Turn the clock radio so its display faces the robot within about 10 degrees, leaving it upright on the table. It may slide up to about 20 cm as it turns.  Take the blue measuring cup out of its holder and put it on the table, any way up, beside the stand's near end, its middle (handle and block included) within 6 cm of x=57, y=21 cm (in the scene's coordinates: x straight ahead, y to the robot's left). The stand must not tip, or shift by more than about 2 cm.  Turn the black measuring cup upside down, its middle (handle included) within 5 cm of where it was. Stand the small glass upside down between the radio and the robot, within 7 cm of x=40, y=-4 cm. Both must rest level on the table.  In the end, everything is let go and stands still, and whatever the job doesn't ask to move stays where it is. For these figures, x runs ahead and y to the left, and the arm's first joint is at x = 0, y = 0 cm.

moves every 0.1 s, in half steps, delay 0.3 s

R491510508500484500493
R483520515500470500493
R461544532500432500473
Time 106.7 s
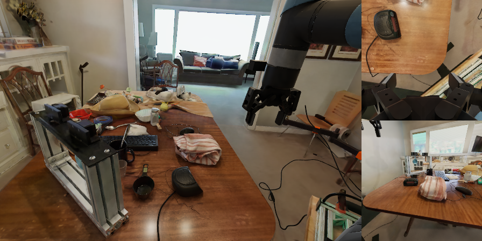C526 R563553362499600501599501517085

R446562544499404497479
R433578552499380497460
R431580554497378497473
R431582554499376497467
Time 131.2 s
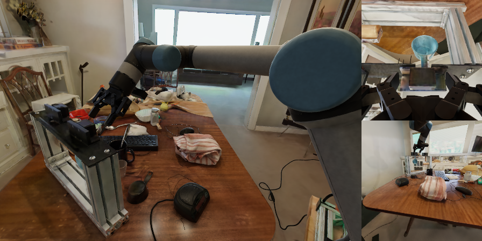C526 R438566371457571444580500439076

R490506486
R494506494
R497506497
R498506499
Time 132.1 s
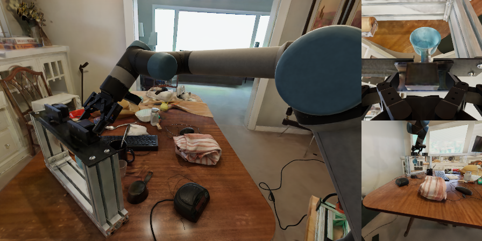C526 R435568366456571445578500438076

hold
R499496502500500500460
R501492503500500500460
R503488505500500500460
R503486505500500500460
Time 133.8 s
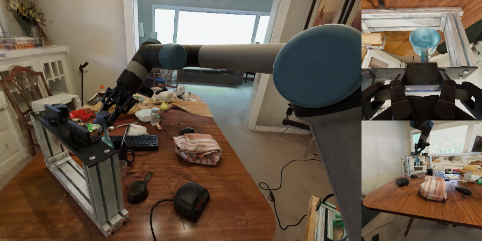C526 R446565381457571444578499438049

R503492503
R503492503
R503492503
R503492503
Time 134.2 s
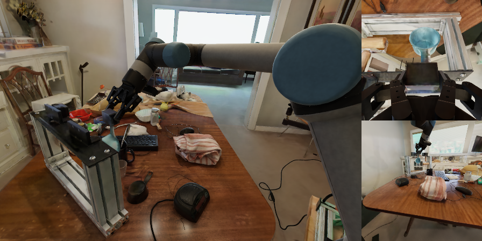C526 R447564382456571444578499438049

R503494503
R501496503
hold
hold
hold
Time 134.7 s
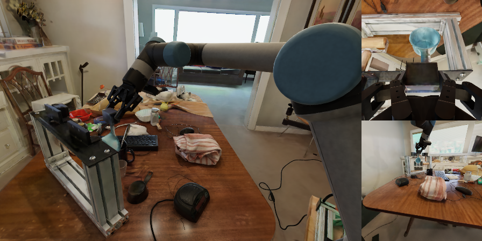C526 R447564383456571445578500438049

hold
R514502490508494501490
R528506479515488498490
R560514456533470494490
R582522440545458491490
R602526423556448490490
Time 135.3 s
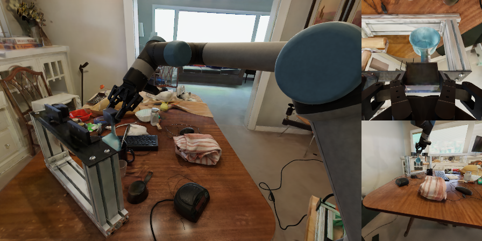C526 R450564382458573447580502440049

R605528420557448491490
R608528417562446490490
R608528417562444488490
R606528418562446488490
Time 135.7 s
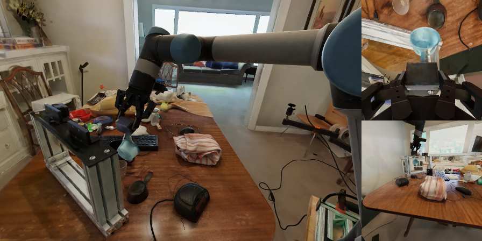C526 R467568370476590463594512468049

R603532419560446490490
R589546430563454493490
R574556437565462493490
R547580452569478501490
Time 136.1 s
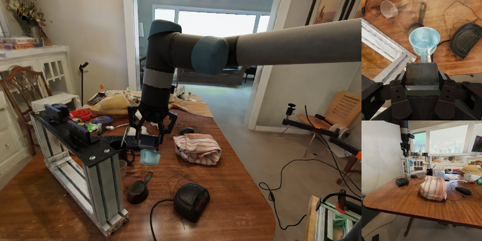C526 R487573356490599497599510506049

R529594461572486506490
R508612475572496512490
R497618482571500514490
R492624487567504515490
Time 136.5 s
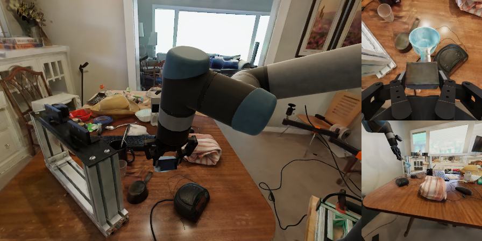C526 R497585347488592538596502526049

R492624487562506515490
R493620489549506511490
R495618490539504510490
R498604493522502505490
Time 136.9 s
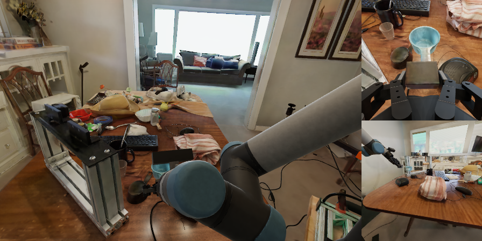C526 R495606345481565573597500525049

R500594494512500502490
R499572496
R502560494
R501538496
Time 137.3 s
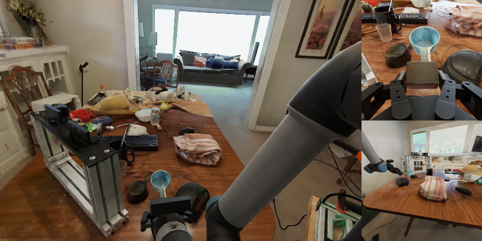C526 R495624345480550584597501522049

R501526496
R499514496500500500523
R499508496500500500523
R499506496500500500523
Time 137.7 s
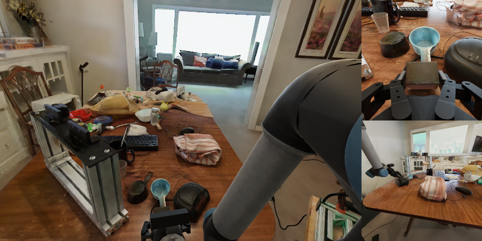C526 R495632345480550585597500523049

R501506496498498499518
R501506496498498499506
R501504496
hold
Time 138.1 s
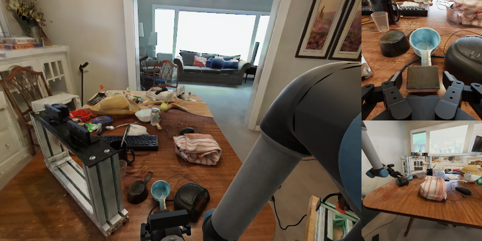C526 R494633344480550585597501522072

hold
hold
R501490496
R502478494
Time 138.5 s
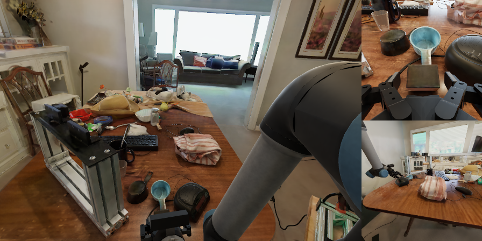C526 R495633344480550584597501523072

R503448490
R504426489500498500500
R502408515493484496500
R499408544485472493500
R491414581476458488500
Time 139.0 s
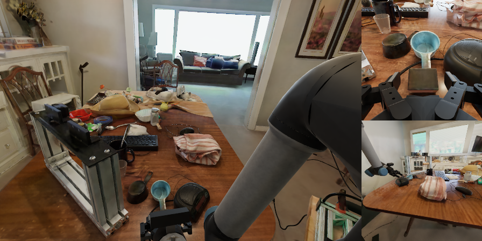C526 R495625343480550584597500523072

R485420600473452487500
R464442606476452488500
R447462601482456492500
R419496590489466494500
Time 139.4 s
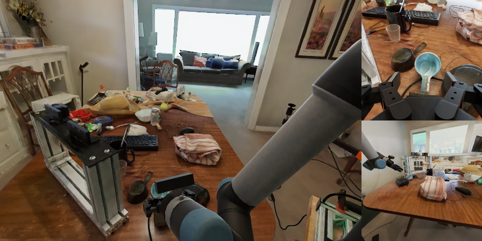C526 R493610354465562570589498545072

R403512587493470496500
R387530580498476499500
R382536580498476499500
R392536571498480499500
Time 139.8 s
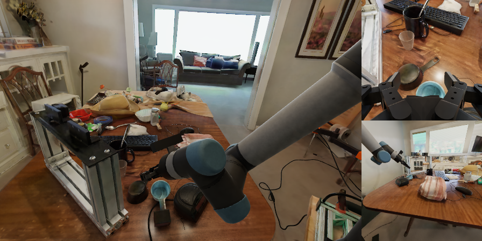C526 R480607371453570554575500566072

R406532565499482497500
R437522545500488500500
R458516533500492500500
R484506516
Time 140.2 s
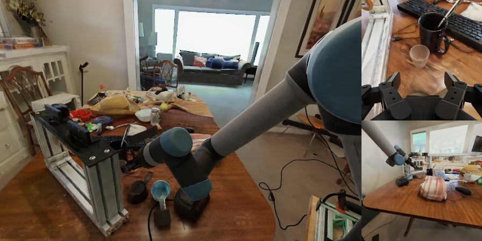C526 R460614383446571546565500576072

R493502510
R501500504
R501500504
R503500505
